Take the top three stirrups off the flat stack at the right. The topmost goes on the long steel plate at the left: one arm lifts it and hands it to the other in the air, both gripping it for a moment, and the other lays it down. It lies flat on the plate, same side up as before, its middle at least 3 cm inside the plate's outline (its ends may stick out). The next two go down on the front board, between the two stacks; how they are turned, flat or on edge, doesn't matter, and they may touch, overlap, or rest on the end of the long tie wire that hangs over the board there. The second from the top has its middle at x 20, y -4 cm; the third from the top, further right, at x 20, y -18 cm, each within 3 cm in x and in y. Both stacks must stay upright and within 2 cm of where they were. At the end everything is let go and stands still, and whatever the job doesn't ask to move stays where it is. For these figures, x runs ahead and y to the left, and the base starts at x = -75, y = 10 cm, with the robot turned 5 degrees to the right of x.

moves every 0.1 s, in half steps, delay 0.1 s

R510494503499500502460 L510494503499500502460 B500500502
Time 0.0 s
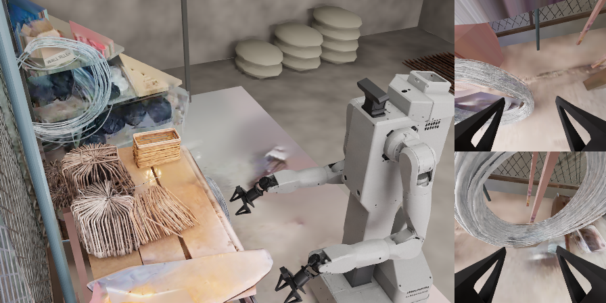C534 R507922734421559485471484594089e656895770 L555927593428562469474516595089e698895645 E500520

R518484508499498502460 L519488506499500502460
R546468519498498506460 L548470515499500504460
R567454527498500508466 L569458522498502508481
R584438533497498510482 L586442525497502510500
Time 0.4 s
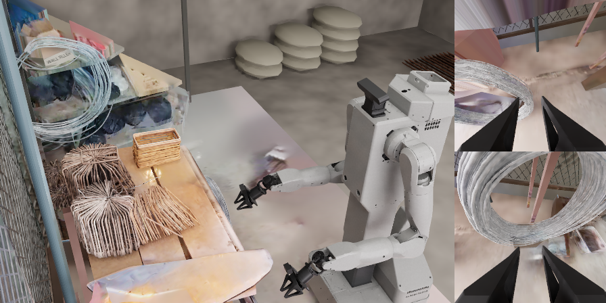C534 R512917735419557484471484594033e661895772 L560922596426560470474516595036e703895646 E500520

R589428530497496510494 L594432528497502510500
R583414528498498512500 L586416525496502511500
R573406527498498512500 L574410524498502512500
R559416521496496511500 L559422519499502510500
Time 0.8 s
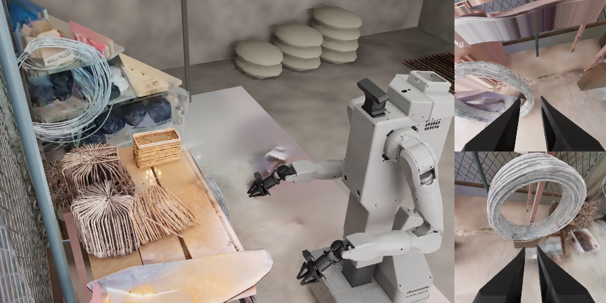C534 R530900741415549482471484594020e678893778 L578905601420552469474516595034e723891651 E500520

R546430519497498510500 L548430513498502508500
R529454513 L531454508
R519470506499498502500 L520474504499500502500
R508484502 L508490502
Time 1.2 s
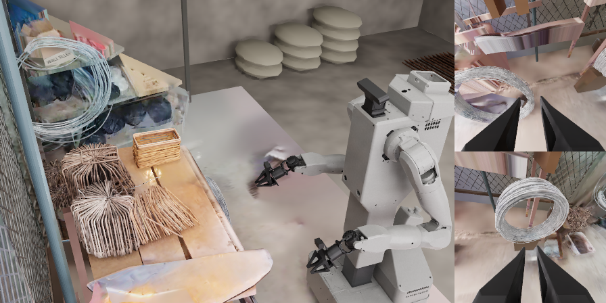C534 R537890743413545481471484594020e686890782 L585894603418548469474516595034e731889652 E500520

R501492503 L504496499
R499496502 L503498499
R497496501 L501498498
R499496502
